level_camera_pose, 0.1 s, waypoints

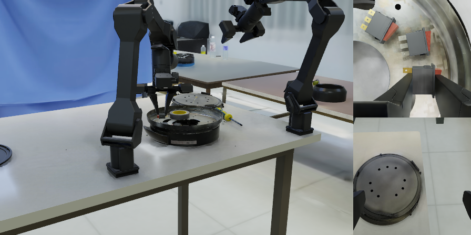R 216 113 1468, -40 67 63, 85 2 52, 86. L -44 304 1114, 2 96 -27, -99 -2 -14, 15. Camera 385, 0 28 96, 100 0 0
R554528617460567563585502552086 L489576528502596473401498486015

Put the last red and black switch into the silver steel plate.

L489577529502596473401498486009
